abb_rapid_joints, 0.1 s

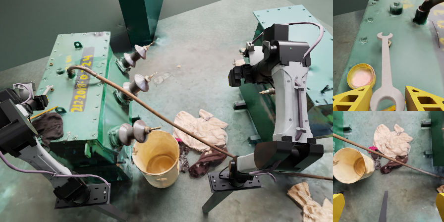R joints -12 76 98 -84 -5 -10, 270 -352 309, 47 -1 -88, 0 -100 1, 94. L joints 37 111 65 8 28 19, 450 552 95, 84 5 -54, 6 -100 0, 34. Camera -193 -22 836, 56 -4 -83, -9 -100 -2
T_ROB_R: MoveAbsJ [-11.7,75.8,97.7,-84.2,-4.6,-10.2], vmax, fine, tool0;
T_ROB_R: g_MoveTo 94.0;
T_ROB_L: MoveAbsJ [37.0,111.3,65.3,8.4,27.8,19.4], vmax, fine, tool0;
T_ROB_L: g_MoveTo 33.9;

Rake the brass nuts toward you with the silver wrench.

T_ROB_L: MoveAbsJ [32.1,119.0,76.6,11.8,21.8,11.1], vmax, fine, tool0;
T_ROB_L: g_MoveTo 23.0;
